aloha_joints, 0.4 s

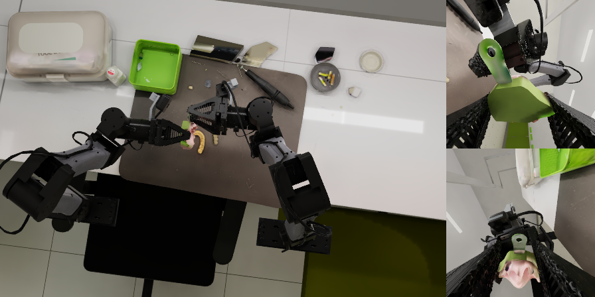R joints 27 107 41 63 -65 101, 283 9 176, -4 100 -4, -23 -4 -97, 53. L joints -29 91 25 64 60 -79, 224 17 189, 1 -100 -2, -15 -2 99, 77. Camera 49 -103 1337, 13 2 -99, 13 -99 0
[-0.508, 1.596, 0.440, 1.116, 1.043, -1.373, 0.82, 0.472, 1.866, 0.719, 1.097, -1.139, 1.756, 0.57]

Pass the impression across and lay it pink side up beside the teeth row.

[-0.508, 1.596, 0.440, 1.116, 1.043, -1.373, 0.39, 0.477, 1.879, 0.721, 1.107, -1.108, 1.764, 0.58]
